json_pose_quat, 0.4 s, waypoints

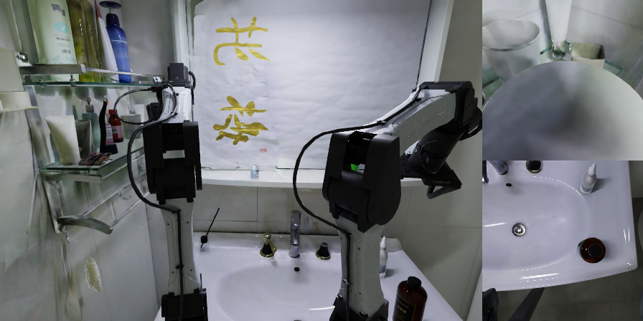R 194 -326 419, 46 -1 -89, -6 -100 -1, 98. L 423 342 557, 69 62 -36, 67 -74 1, 62. Camera -402 19 665, 96 7 -28, 7 -100 -1
{"right": {"position": [0.194, -0.326, 0.419], "rotation": [0.000, 0.971, -0.028, 0.237], "gripper": 0.098}, "left": {"position": [0.423, 0.342, 0.557], "rotation": [0.199, -0.770, -0.298, -0.528], "gripper": 0.062}}

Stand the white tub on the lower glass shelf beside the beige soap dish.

{"right": {"position": [0.194, -0.326, 0.418], "rotation": [0.001, 0.971, -0.028, 0.237]}, "left": {"position": [0.473, 0.374, 0.544], "rotation": [0.190, -0.767, -0.290, -0.540], "gripper": 0.021}}
